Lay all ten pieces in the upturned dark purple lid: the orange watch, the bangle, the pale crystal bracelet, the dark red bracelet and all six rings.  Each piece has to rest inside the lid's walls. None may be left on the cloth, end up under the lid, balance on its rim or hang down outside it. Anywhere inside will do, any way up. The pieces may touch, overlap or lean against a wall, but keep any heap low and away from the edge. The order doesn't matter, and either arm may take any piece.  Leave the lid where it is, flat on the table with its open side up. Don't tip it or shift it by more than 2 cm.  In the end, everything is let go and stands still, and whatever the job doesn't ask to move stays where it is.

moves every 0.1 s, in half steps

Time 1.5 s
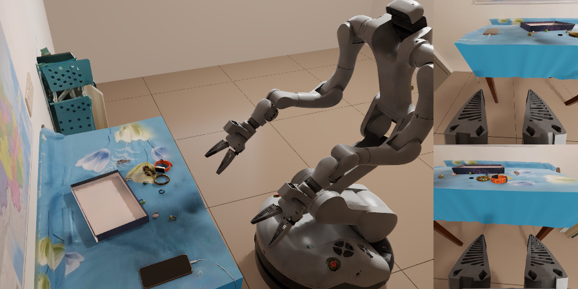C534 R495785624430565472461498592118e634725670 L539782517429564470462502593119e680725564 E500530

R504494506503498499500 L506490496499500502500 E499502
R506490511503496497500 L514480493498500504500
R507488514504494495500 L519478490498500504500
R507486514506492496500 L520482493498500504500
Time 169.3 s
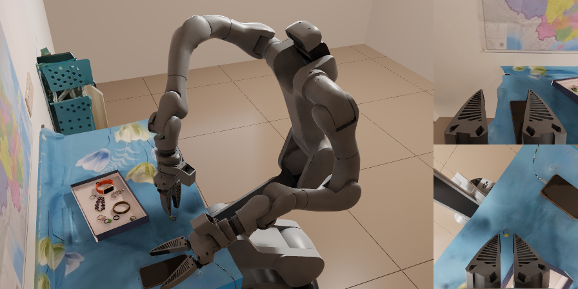C534 R462755520500600500447500415036e476628593 L456742445413538469467500594119e608723503 E500530

R499522502
R499520502
R497514503
R499514502
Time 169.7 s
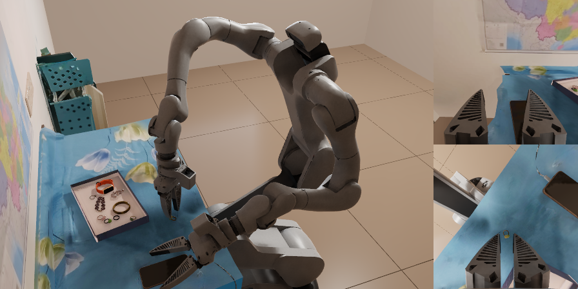C534 R462758520500600500447500415036e475630592 L456742445413538469467500594119e608723503 E500530

R499514502
R499514502
R497512501
R497512501e494516504
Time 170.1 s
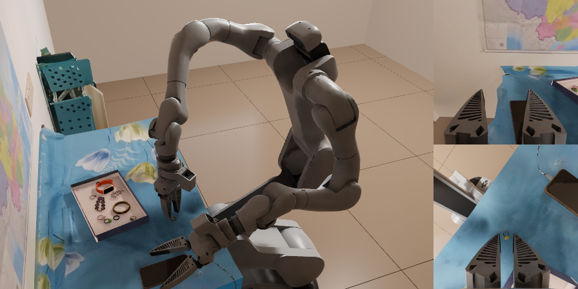C534 R462760520500600500447500415036e475631592 L456742445413538469467500594119e608723503 E500530

R499512502e494516504
R504514501
R504512501
R500508500
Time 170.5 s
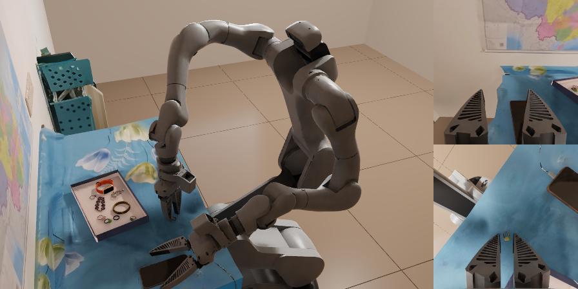C534 R462763521500600500447500415036e475634593 L456742445413538469467500594119e608723503 E500530

R498508499
R498510499
R500512500
R499510502
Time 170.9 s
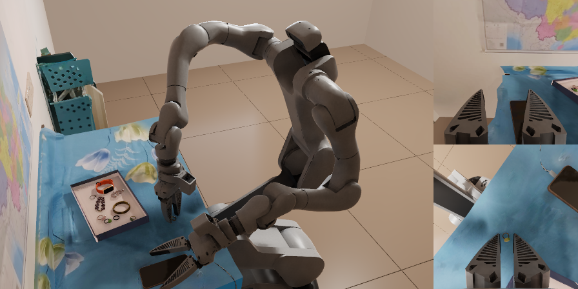C534 R462764520500600500447500415036e475635592 L456742445413538469467500594119e608723503 E500530

R499508502
R497508501
R497506501
R499504502
